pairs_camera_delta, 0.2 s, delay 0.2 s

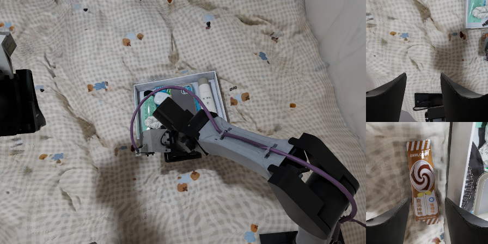R 14 66 807, -24 23 94, -14 -97 20, 48. L -287 -4 510, -3 -15 99, 100 -7 2, 47. Camera 810, -2 -36 -93

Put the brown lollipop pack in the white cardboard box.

R: position x=-8 y=+6 z=+8 rotation rx=-0.7 ry=-2.7 rz=-0.7 grip=-1 | L: position x=+0 y=+0 z=+0 rotation rx=+0.0 ry=+0.0 rz=+0.0 grip=-1
